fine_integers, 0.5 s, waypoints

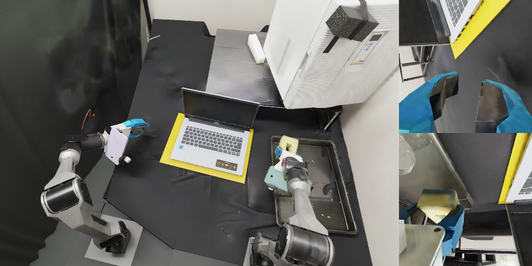R 373 -377 83, 58 -17 -80, 29 96 1, 59. L 448 240 90, 59 -60 -54, -38 38 -84, 28. Camera -111 -40 969, 53 3 -85, 8 -100 1
37254,-37725,8334,3727,24666,-1157,5872,44784,24023,9021,-9393,22917,-12563,2837

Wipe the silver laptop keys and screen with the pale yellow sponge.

38427,-29267,9130,2629,24652,-820,1846,44784,24045,9018,-9412,22906,-12559,2784
